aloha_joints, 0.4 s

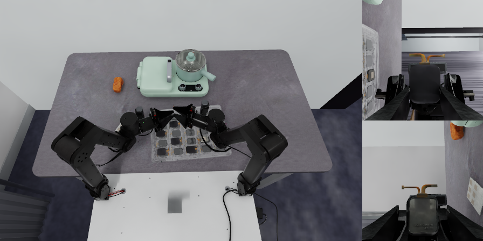R joints 32 98 28 69 -34 90, 301 -11 172, 43 91 -1, -2 0 -100, 54. L joints -32 96 26 71 33 -89, 289 9 172, 41 -91 -1, 1 -1 100, 34. Camera -145 -11 916, 48 -3 -88, -3 -100 2
[-0.554, 1.682, 0.455, 1.238, 0.576, -1.547, 0.38, 0.551, 1.702, 0.495, 1.213, -0.590, 1.569, 0.62]

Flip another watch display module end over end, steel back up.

[-0.554, 1.681, 0.455, 1.239, 0.575, -1.547, 0.31, 0.554, 1.707, 0.494, 1.232, -0.566, 1.566, 0.62]
